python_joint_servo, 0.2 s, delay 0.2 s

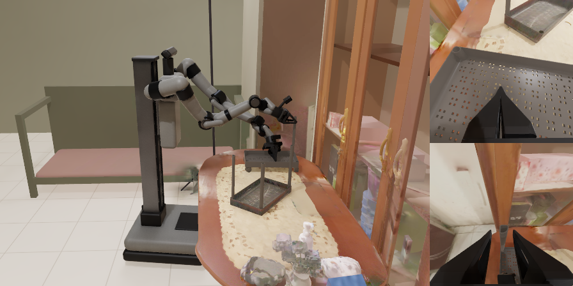R joints -14 -25 -6 -97 -20 55 -2, 728 -40 246, 89 9 -44, 10 -99 0, 40. L joints -37 -11 -29 -41 -9 12 -47, 633 -130 50, 21 -72 -66, -96 -27 -1, 0. Torso joints 504. Base. Camera 501 -2062 842, -10 93 -34, 99 10 0
right.servo_j([-0.240, -0.441, -0.096, -1.692, -0.356, 0.952, -0.040])
right.gripper.move(0.040)
left.servo_j([-0.647, -0.191, -0.511, -0.712, -0.160, 0.215, -0.813])
left.gripper.move(0.000)
torso.move(0.504)
base.move(0.000, 0.000, 0.000)

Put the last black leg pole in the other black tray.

right.servo_j([-0.256, -0.450, -0.083, -1.661, -0.360, 0.939, -0.041])
right.gripper.move(0.000)
left.servo_j([-0.643, -0.200, -0.500, -0.689, -0.179, 0.222, -0.821])
